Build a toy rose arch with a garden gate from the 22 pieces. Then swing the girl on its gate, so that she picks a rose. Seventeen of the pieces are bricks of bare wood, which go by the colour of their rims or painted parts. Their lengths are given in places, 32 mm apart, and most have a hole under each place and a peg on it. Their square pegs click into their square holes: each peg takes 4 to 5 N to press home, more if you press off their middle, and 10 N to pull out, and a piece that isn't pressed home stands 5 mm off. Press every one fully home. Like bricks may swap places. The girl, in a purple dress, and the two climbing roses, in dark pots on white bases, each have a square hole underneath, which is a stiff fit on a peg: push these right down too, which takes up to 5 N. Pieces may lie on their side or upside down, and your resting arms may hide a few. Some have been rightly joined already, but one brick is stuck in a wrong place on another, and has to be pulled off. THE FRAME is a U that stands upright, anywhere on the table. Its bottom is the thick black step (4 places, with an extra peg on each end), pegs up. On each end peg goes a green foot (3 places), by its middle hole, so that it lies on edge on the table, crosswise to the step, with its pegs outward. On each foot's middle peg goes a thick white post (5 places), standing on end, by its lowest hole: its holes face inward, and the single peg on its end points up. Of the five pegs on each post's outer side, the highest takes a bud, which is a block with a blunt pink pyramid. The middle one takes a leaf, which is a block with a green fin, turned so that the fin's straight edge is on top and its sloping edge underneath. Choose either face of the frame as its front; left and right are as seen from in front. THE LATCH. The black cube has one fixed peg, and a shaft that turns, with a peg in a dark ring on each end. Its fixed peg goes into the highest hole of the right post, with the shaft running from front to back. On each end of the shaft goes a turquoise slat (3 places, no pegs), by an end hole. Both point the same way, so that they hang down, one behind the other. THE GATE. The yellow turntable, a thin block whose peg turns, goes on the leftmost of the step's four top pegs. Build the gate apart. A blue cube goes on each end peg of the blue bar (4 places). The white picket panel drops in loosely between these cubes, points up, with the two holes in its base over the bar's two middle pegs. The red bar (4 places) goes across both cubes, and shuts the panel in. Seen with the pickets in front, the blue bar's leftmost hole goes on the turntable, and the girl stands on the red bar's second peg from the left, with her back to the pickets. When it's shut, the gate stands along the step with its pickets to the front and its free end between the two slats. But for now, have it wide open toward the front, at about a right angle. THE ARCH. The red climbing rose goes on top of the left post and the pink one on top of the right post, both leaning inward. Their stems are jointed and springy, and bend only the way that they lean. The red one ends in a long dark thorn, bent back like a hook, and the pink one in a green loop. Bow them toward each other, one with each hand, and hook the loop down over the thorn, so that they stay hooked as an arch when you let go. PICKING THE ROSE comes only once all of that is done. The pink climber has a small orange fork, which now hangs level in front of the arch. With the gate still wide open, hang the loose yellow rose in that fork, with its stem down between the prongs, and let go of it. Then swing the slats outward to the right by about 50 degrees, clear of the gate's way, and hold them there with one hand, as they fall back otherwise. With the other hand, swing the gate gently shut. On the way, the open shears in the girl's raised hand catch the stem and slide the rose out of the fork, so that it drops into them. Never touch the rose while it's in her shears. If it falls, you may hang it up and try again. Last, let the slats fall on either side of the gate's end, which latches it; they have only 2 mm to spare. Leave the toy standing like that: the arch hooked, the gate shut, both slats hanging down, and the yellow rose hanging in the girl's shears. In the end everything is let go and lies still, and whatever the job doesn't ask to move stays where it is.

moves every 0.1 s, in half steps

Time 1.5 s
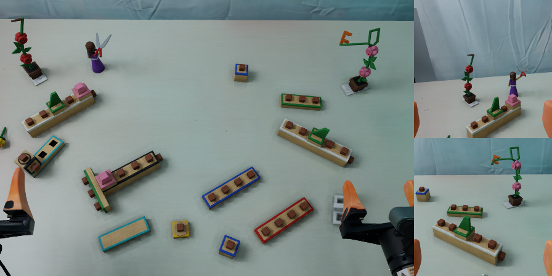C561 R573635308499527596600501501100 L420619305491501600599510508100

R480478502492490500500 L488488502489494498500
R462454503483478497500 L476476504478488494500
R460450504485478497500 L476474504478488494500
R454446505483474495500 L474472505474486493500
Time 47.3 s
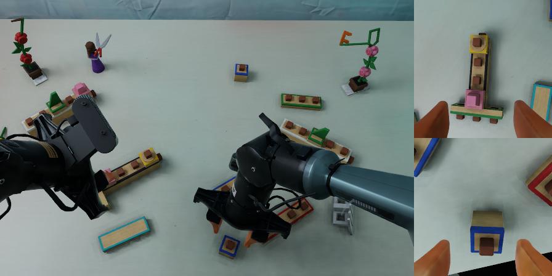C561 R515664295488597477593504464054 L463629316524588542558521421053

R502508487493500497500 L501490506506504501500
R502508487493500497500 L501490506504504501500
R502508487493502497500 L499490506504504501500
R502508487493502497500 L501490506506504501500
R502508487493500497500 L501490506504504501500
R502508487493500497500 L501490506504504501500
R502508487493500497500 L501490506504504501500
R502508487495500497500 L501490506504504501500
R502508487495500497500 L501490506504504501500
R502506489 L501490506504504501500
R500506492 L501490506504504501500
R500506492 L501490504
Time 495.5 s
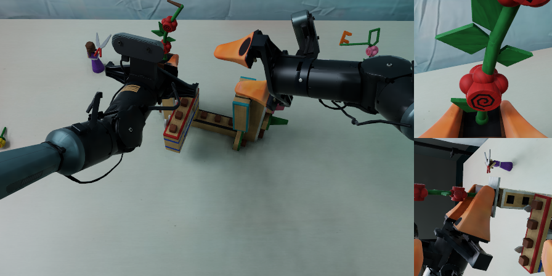C561 R513615352416539539543590502097 L484627371525532591596500473031

L500508500
L500508500
L500506498
L500506498
L500508498
L500508498
L500508498
L500508498
L500508498
L500508498
L500506498
L500508498
L500508498
L500506498
L500508498
L500508498
L500508498
L500506498
L500508498
L500508498
L500508498
L498506498
L498508500
L498496498
L500486498
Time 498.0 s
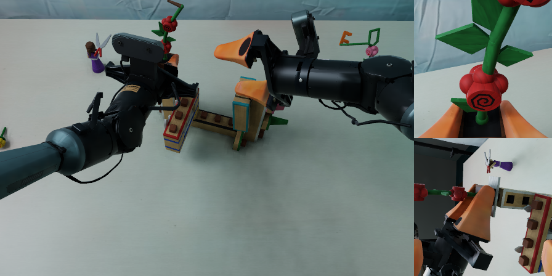C561 R513615352416539539543590502097 L484627371525532591596500473031

L500488498
L502488498
L502492498
L502492498
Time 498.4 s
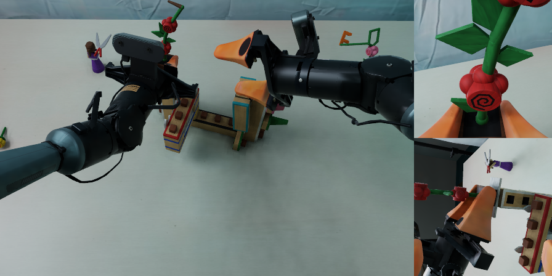C561 R513615352416539539543590502097 L484628371525534591596500474031

L504494499
L504498499
L508498499
L510496498
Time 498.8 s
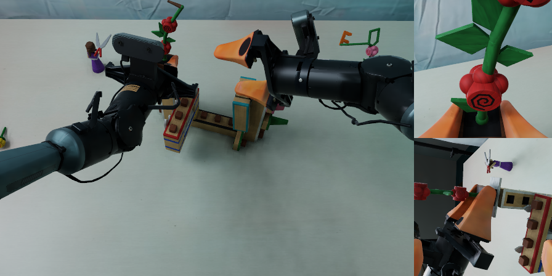C561 R513615352416539539543590502097 L484628371525534591596500474031

L508496499
L508496499
L504496499
L498496500
L494496501
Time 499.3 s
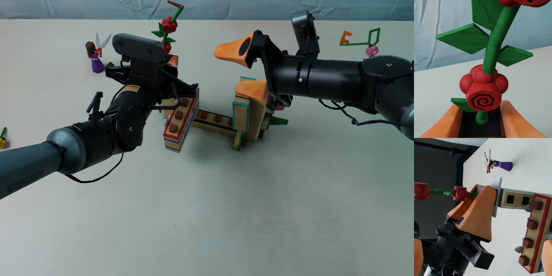C561 R513615352416539539543590502097 L484628371525533591597500474031

L490496500
L494496501
L496496503
L500494502
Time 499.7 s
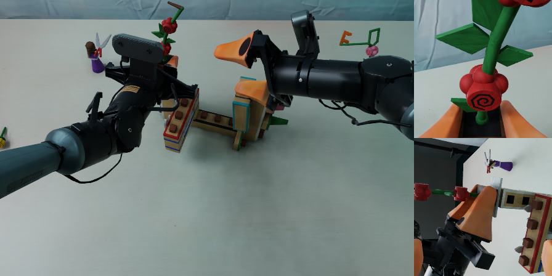C561 R513615352416539539543590502097 L484628371526533591596500473031

L504494501
L510494500
L513494502
L510494498
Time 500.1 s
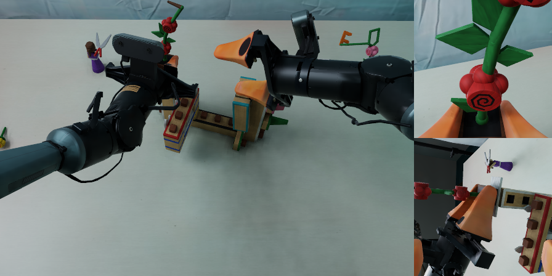C561 R513615352416539539543590502097 L484628371525533591597500474031

L507494493
L503494493
L497494494
L493494495
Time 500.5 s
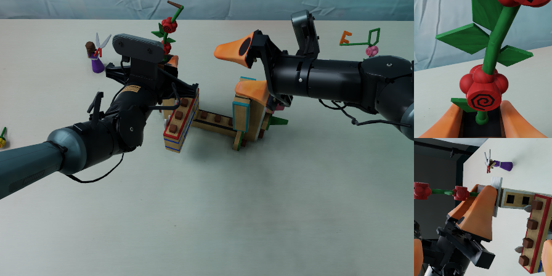C561 R513615352416539539543590502097 L484628371525533591597500474031

L489496496
L493494497
L498494498
L502494498
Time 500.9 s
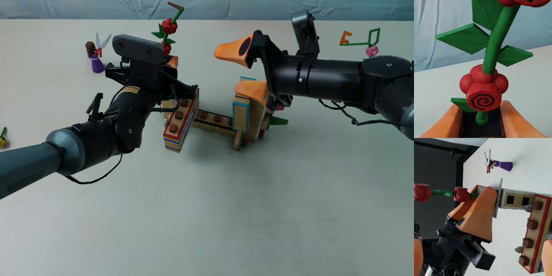C561 R513615352416539539543590502097 L484628371525533591596500473031

L508494499
L506496499
L500496500
L500496500
L500496500
L500496500
L500496500
L500496500
hold
L500496500
hold
hold
L502496500
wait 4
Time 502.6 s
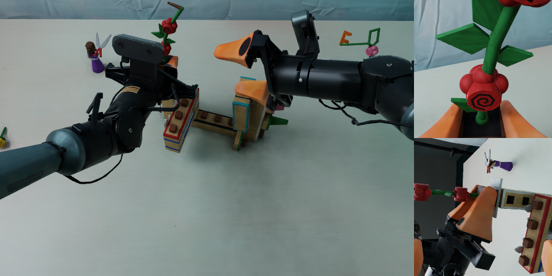C561 R513615352416538539543590502097 L484628371525533591596500473031

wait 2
L500502500
L500504500500500498490
L500508500
L500510500
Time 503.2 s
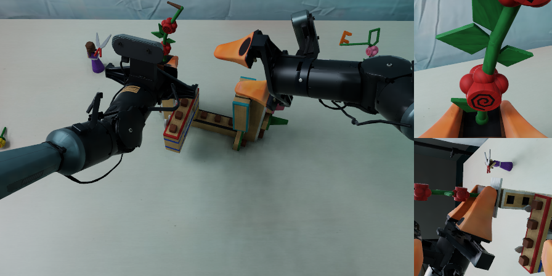C561 R513615352416538539543590502097 L484628371525533591596499474031

L500518498498500498490
L499526496494500501490
L499532494492500501490
L499540494491500504490
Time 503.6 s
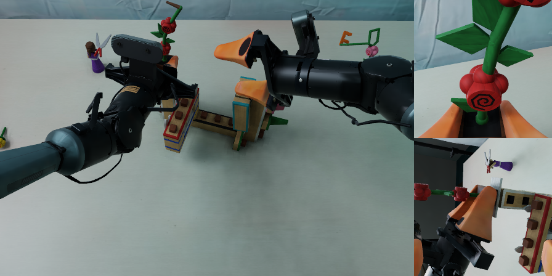C561 R513615352416538539543590502097 L484628371525533591596498474031

L499546492489500504490
L498552490487502505490
L500558488485502505490
L499566486483502505490
L499572486481502506490
L499580484479502506490
L499578484479502506490
L499584482477502506490
L500590480475502509490
L500596480473502509490
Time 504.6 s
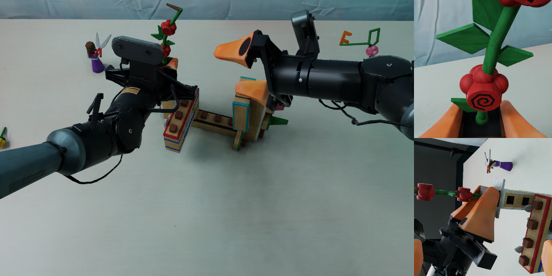C561 R513615352416538539543590502097 L483630371525534591597498474031

L500602478473504509490
L499608476471504510490
L499608474471504510490
L499606474469504510490
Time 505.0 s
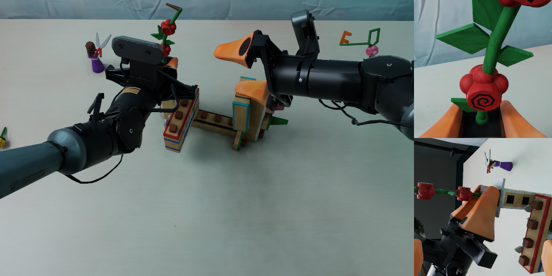C561 R513615352416538539543590502097 L483630371525534591597498474031

L499606474469504510490
L499606474469504510490
L500590478475504509490
L500576480479504508490
L499562484483502507490
L500548488487502507490
L500534490493502503490
L499520494496500503490
L501508496498500502490
L500494500502500502490
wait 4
R507474513493504503500 L500498498502500500523
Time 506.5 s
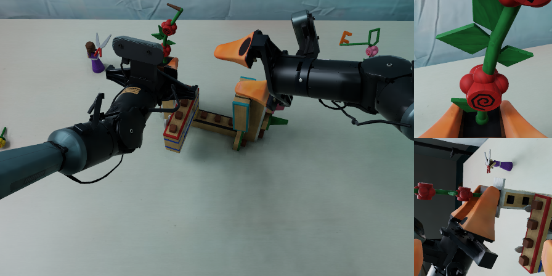C561 R513615353416538539542591502097 L484630371525534591597499474033

R515450528483508507500 L500498498502500500523
R519434535480510510500 L498500498500500500519
R530438539474516511493 L494494481
R541450543467520510493 L489488461
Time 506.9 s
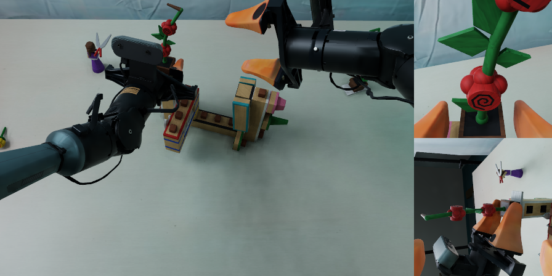C561 R517603358417537541535593489093 L483629369525534591596499473053

R531474533473516507500 L489492465
R532486531474516505500 L486484456
R534492530472518505500 L479472445
R534494530474518505500 L479472445500498502500
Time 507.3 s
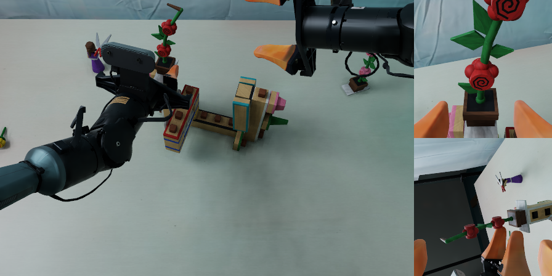C561 R523599363419539544529592472091 L481624362526533591596499473053

R539496531474520505492 L489458474
R543498533474520505492 L498444502
R540500529476520504500 L505442515
R547502534475524507495 L504460511
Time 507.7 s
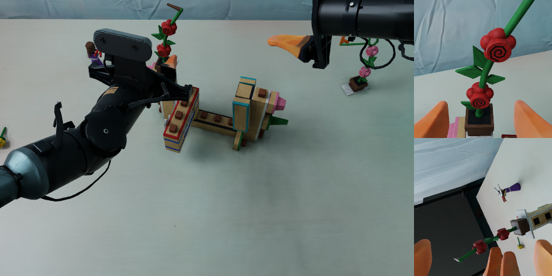C561 R529597368423542548521588458082 L482615361525533591596499474053

R554504537471528510495 L501484506
R562508539468532512494 L496500503
R567514540466534513500 L496502503
R569518540468534512494
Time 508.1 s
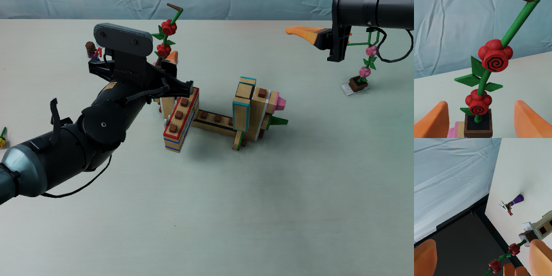C561 R540597373429545554506581441074 L482614361525533591596500473053

R568522538468534512500
R570526536470536514494
R570528536470536514500
R572532535470536516494
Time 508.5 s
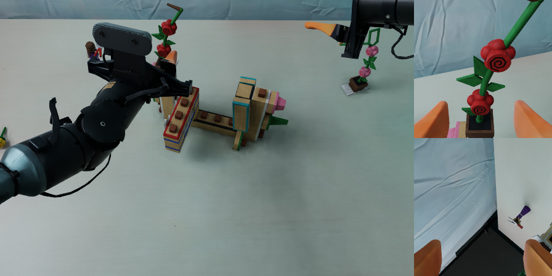C561 R551601377435549559487569429067 L481614361525533591596499474053

R574534537472538515500
R576540536473538517494
R578542536475540517495
R580546534475540517493
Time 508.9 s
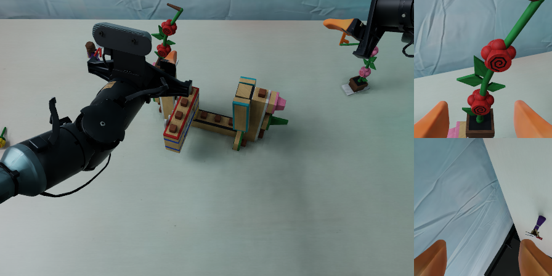C561 R562607381442552563466555424058 L481614361525533591596499474053

R579550532475540517495
R579558528477540519500
R578564524477540519500
R556552518482528514500
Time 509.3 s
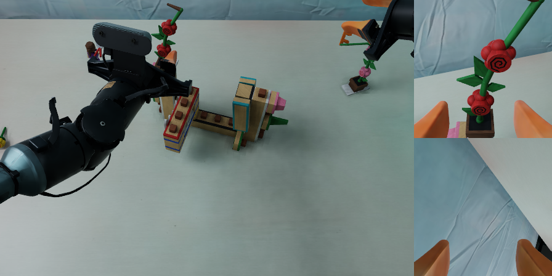C561 R575615384451555568446541427055 L481614362525533591596499474053

R554554516482528514500
R556560514483530516500
R549554513484526513500
R553562510485528515500
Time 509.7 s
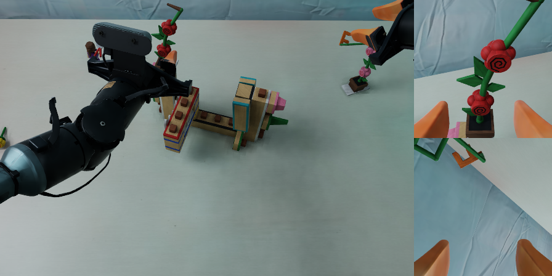C561 R582622385456557569434531432055 L481614362525533591596499474053

R555568510485530517500
R551564509485528515500
R550570505485528515500
R551576502485530515500
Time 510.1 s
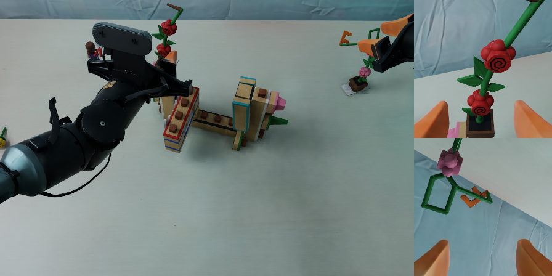C561 R590632385461559570423521440055 L481614362525533591596499473053

R549576501484528513500
R549582499484528513500
R546584495484528511500
R545588491484530511500
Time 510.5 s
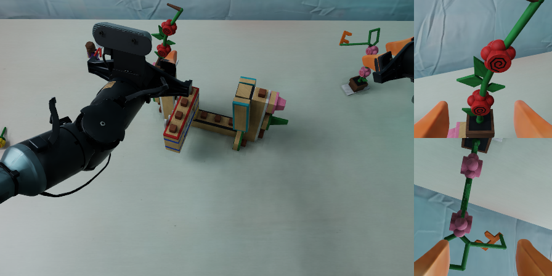C561 R597643384467563571414511450055 L481614362525533591596499473053

R541592490484528511500
R535586489485524509500
R529576490487520507500
R521558494491514504500
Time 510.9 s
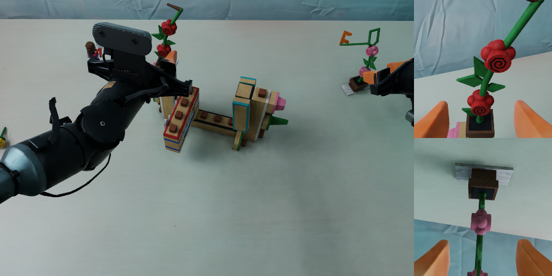C561 R602655382473566570408504460055 L481614362525533591596499473053

R514548499492510501500
R509546502494508501500
R507544503494508501500
R504540501494506501500
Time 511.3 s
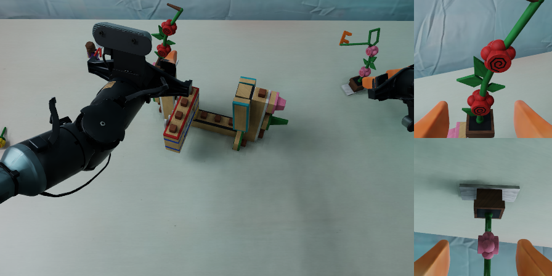C561 R604660382475568569407503464055 L482614362525533591596499473053

R500534502494504501500
R497530505
R496528509
R494526513
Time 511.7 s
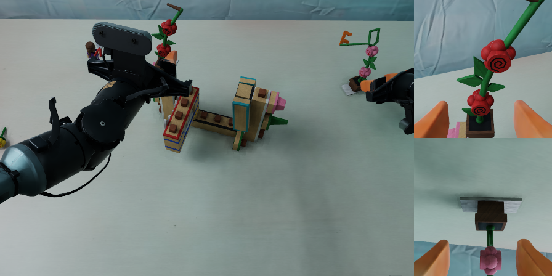C561 R604664382476569568406501465055 L482614362525533591596499473053

R495522515
R497516515
R498510511
R500508508
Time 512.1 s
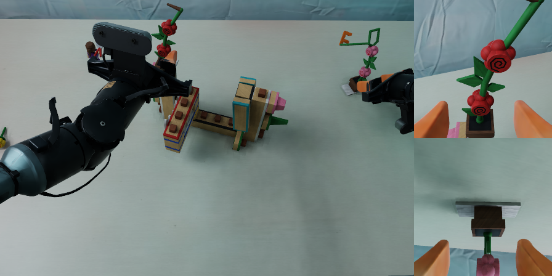C561 R603665383475569568406501465055 L482614362525533591596499473053

R501508508
R501508508
R501508508
R501508506
R501506506
R501506504
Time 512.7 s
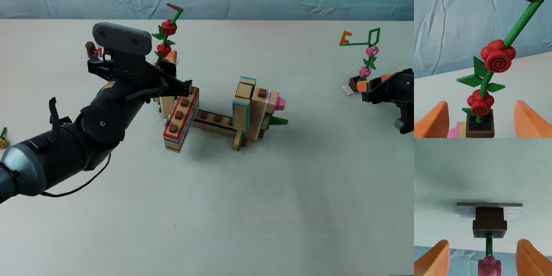C561 R603666383476569568406501465055 L482614362525533591596499473053

R499504504
R499504504
R501504504
R501504504
R501504504
R501504504
R501504504
R501504504
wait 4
R493508505
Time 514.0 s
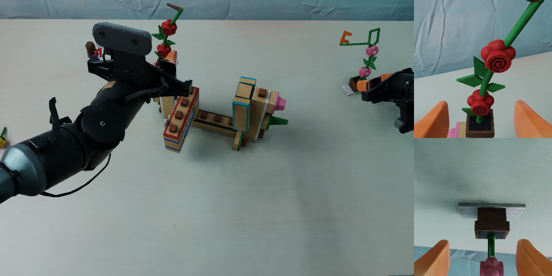C561 R603666384476569568406502465055 L482614362525533591596499473053

R487514509502500500500
R482518514
R482520514504500501500
R486522513
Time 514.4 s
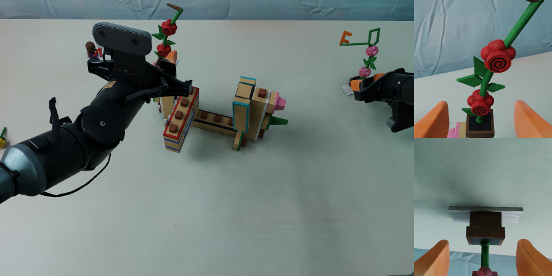C561 R601669386476568569406502466055 L482614362525533591596499473053

R490520512
R494514509
R498510511
R496508511
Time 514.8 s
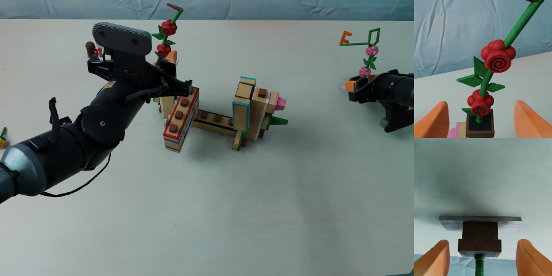C561 R599672388476568569406502466055 L482614362525533591596499473053

R496508513
R496508511
R498506509
R497506507
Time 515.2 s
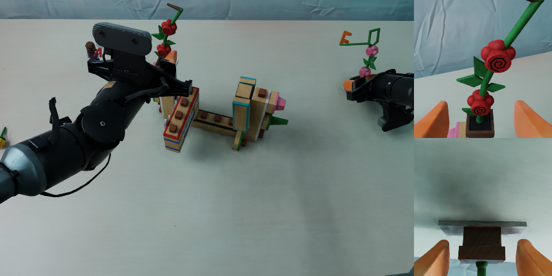C561 R599673390476568569406502466055 L482614362525533591596499473053

R497506507
R499504504500498500482
R498500502500498500482
R500498502500500500492
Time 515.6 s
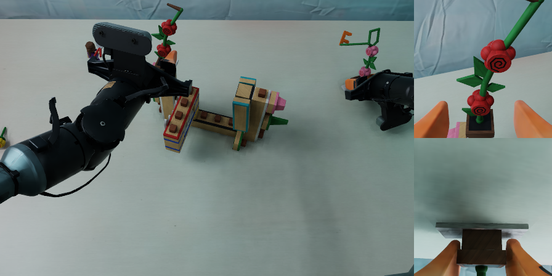C561 R599674391476568569406502466038 L482614362525533591596499473053

hold
hold
hold
R498500498500498498463
R498500498500498498463
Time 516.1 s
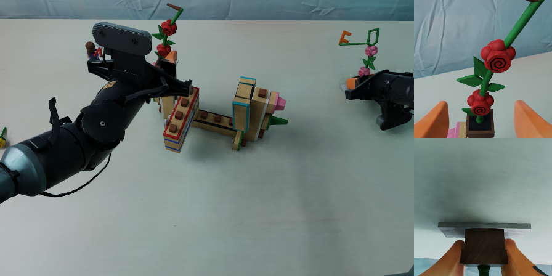C561 R599674391476568569406502466031 L482614362525533591596499473053

R500500498500498498470
R500500498500498498470
R500500498500498498470
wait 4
R500482498 L525512493503508507500
R500466498 L553526488505514517500
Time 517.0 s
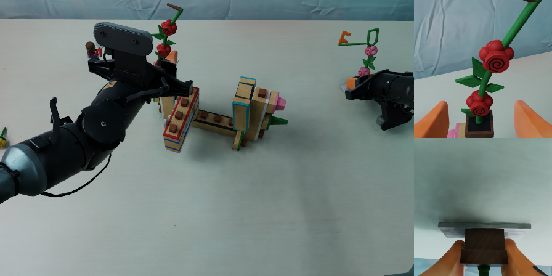C561 R599674390476569569406502465031 L483614361526533591596502472053

R500466498 L551528488505514517500
R487440505504496501490 L558532485508516519521
R473420507507492503490 L564532482512518520521
R471424508507492503490 L556526483512516518510
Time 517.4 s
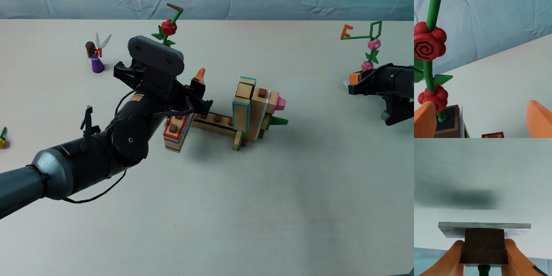C561 R598667390475569568407503464031 L493619359532533589592513462073

R454426505507486505490 L555526479511516516522
R442430503507482505490 L554528475511516516521
R435430500507478505490 L556528473511516514510
R428430497507476505490 L559532468511518516506
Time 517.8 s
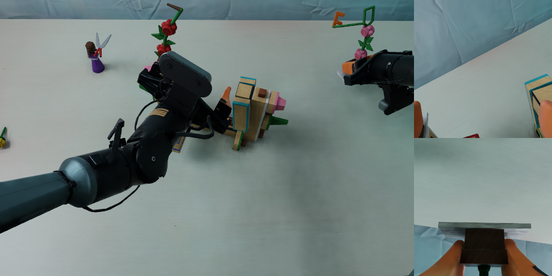C561 R589658391468567567411503455031 L503623355539531587586523454096

R425430492507476505490 L561532466511520514506
R427434489505476503490 L559532466511520514500
R426436486505476503490 L558532463512520512500
R423436482505474503490 L559532458512522512500
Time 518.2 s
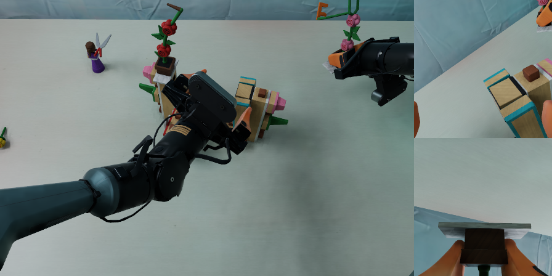C561 R578649390459565563418503443031 L514628350547529583577532445099

R425440482505474503490 L557530457512522512500
R426440475505474503490 L537520471508514509500
R425440471504474501490 L517512484505506503500
R427442469504474501490 L503506493
